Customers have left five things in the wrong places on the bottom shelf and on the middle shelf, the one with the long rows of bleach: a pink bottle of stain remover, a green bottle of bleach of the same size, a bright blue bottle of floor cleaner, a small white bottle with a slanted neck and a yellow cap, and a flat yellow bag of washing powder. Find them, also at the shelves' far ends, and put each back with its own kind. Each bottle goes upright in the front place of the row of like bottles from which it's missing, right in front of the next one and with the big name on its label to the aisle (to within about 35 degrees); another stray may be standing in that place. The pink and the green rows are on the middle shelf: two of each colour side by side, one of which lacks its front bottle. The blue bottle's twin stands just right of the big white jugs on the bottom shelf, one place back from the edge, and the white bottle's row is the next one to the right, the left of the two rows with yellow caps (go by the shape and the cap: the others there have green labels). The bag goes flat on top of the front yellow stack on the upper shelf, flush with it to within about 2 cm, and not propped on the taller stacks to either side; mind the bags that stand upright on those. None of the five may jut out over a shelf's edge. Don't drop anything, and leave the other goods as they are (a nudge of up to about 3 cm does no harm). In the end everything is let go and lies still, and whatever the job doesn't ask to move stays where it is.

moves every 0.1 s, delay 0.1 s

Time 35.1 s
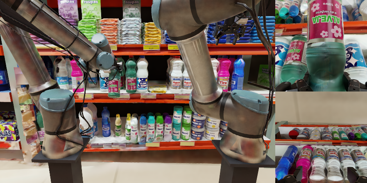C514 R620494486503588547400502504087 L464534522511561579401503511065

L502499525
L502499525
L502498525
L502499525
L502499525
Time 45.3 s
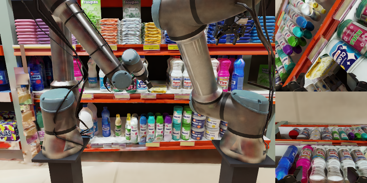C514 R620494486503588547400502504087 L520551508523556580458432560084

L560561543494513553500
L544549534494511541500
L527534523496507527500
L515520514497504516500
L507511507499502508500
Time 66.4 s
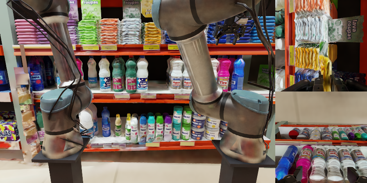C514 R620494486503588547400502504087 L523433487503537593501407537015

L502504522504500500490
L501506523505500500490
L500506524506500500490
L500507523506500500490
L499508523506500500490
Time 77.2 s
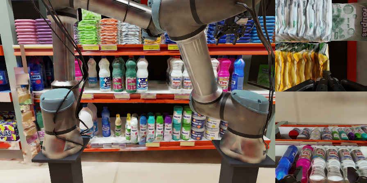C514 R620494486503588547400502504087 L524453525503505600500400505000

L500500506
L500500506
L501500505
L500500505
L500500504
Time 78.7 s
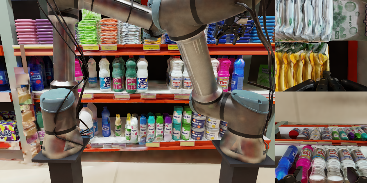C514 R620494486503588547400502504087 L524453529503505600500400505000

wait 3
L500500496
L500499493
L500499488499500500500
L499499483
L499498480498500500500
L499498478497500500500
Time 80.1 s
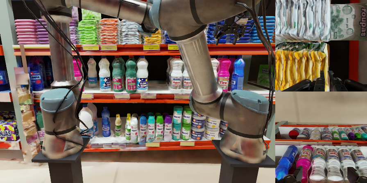C514 R620494486503588547400502504087 L524451520504510599500401510011

L499488481494507501529
L499487482493508501539
L500486482493508501536
L500485483492509501540
L500484483492509501537
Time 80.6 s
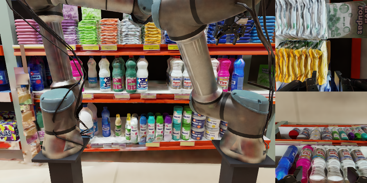C514 R620494486503588547400502504087 L524448515512517598503401517051

L500485484493508501536
L500487486494507501529
L499491490496505500518
L499494493497503500512
L499496496
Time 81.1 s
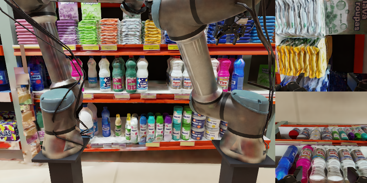C514 R620494486503588547400502504087 L524444511519523595505403523087

L500498497
L500498498
hold
hold
hold
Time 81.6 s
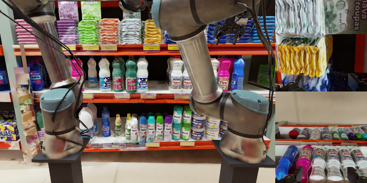C514 R620494486503588547400502504087 L524443511519524595505403524087

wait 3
R501500501
R505502505501501500500
R511504511503501500500
R519507518504503500500
R527511525506504500500
R534514530508505500500
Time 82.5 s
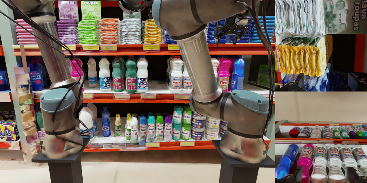C514 R623495489504587549400502505087 L524443511519524595505403524087

R541517535510505499500
R546520539511506499500
R551523541513506499500
R554526542514507499500
R556529541515507499500
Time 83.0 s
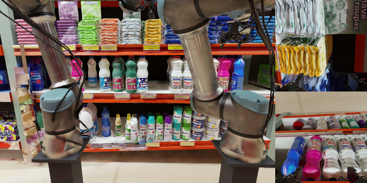C514 R636500501508581559401502511087 L524443511519524595505403524087

R557531538516507499500
R557533535516507498500
R555534531517507498500
R552534526517507498500
R548535521517507498500
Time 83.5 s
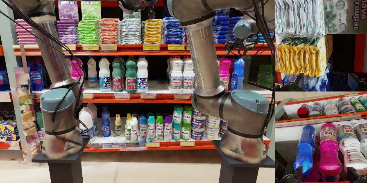C514 R653510512514569571402501519087 L524443511519524595505403524087

R543534516517506498500
R538533511517506497500
R532532507516505497500
R526530502516504497500
R520528499515504496500
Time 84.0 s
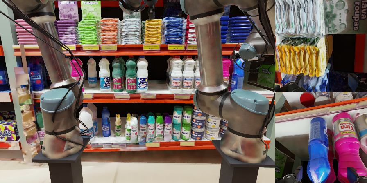C514 R665520517520556581403500525087 L524443511519524595505403524087

R515526496514503496500
R510523493513503496500
R506521492512502497500
R502518491511502497500
R500515491509501497500
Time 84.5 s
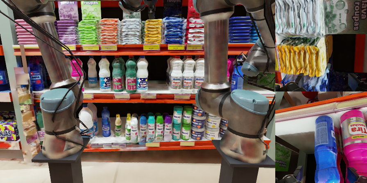C514 R669527515525543587404500528087 L524443511519524595505403524087

R498513491508501497500
R497510492507501498500
R497508493505501498500
R497505495504501499500
R498504496
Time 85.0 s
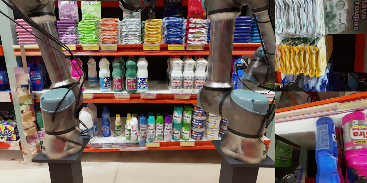C514 R668530513527536590404500529087 L524443511519524595505403524087

R499502498
R499501498
R500501499
hold
hold
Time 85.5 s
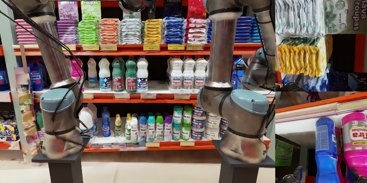C514 R668531512527534590404500529087 L524443511519524595505403524087

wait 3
R500500504
R500500507500499499500
R500500513501500498495
R500500518501499497495
R501500521501500496493
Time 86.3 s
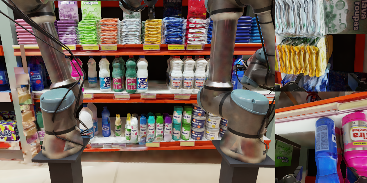C514 R668531514527534590404501529087 L524443511519524595505403524087

R501500523501500496490
R502500524501500497500
R502500524
R503500524
R504500523
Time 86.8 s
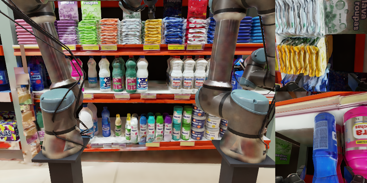C514 R669531521528532590404503529077 L524443511519524595505403524087

R504500519
R504499517
R504499516
R504499515
R504499515
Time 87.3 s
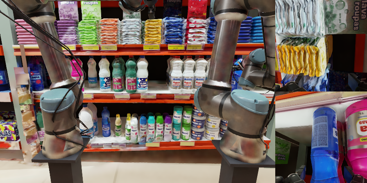C514 R670531526528532590404503529077 L524443511519524595505403524087

R503499514
R503499513
R503499512
R502499510
R502499509
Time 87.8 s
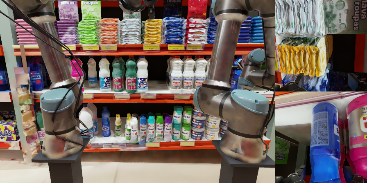C514 R671531530528532590404503529077 L524443511519524595505403524087

R502499508
R502499508
R502500507
R502500507
R501500507
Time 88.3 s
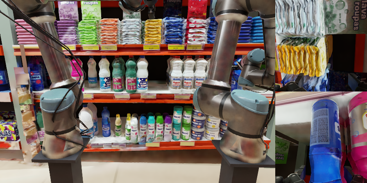C514 R672531532528532590404503529077 L524443511519524595505403524087

R501500506
R501499506
R501499505
R501499504
R500500504
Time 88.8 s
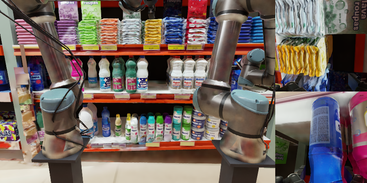C514 R672531533528532590404503529077 L524443511519524595505403524087

R500500504
R500500505
R501499505
R501499505
R501499505
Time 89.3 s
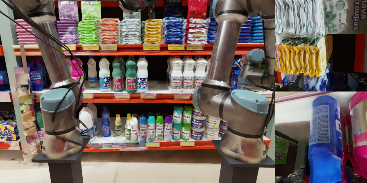C514 R672531535528532590404503529077 L524443511519524595505403524087

R501499504
R500500503
R500500502
hold
hold
R499499501501500499460
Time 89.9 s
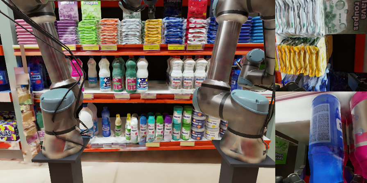C514 R673531535528532590404503529077 L524443511519524595505403524087

R499499500501500499460
R499499500500500499460
hold
R500500499500500500460
R500500499500500500460
